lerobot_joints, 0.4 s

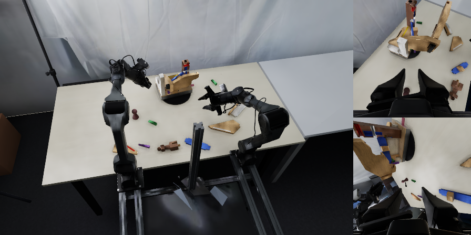R joints 9 71 -35 64 38 14, 265 -131 194, 47 61 -63, -53 -37 -76, 46. L joints -5 105 -94 -35 65 64, 422 140 239, 28 -53 -80, -87 -49 2, 28. Camera -560 166 1146, 62 -12 -78, -18 -98 0
{"right_j1.pos": 9.2, "right_j2.pos": 71.2, "right_j3.pos": -35.5, "right_j4.pos": 64.2, "right_j5.pos": 38.4, "right_j6.pos": 13.7, "right_grip.pos": 47, "left_j1.pos": -5.3, "left_j2.pos": 105.2, "left_j3.pos": -93.9, "left_j4.pos": -34.5, "left_j5.pos": 65.3, "left_j6.pos": 63.6, "left_grip.pos": 29}

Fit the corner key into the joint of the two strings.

{"right_j1.pos": 9.2, "right_j2.pos": 71.2, "right_j3.pos": -35.5, "right_j4.pos": 64.2, "right_j5.pos": 38.4, "right_j6.pos": 13.7, "right_grip.pos": 48, "left_j1.pos": -2.8, "left_j2.pos": 108.5, "left_j3.pos": -92.0, "left_j4.pos": -26.9, "left_j5.pos": 65.0, "left_j6.pos": 58.8, "left_grip.pos": 28}
